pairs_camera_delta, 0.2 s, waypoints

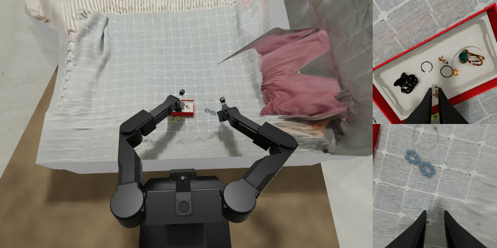R 228 -51 1250, -11 5 99, 96 -27 12, 25. L -56 -106 1309, 12 16 98, 88 44 -18, 8. Camera 1235, 1 -38 -93

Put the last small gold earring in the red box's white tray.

R: position x=+0 y=+0 z=+0 rotation rx=+0.0 ry=+0.0 rz=+0.1 grip=+1 | L: position x=-3 y=-6 z=+2 rotation rx=+0.4 ry=-0.8 rz=+0.0 grip=-2
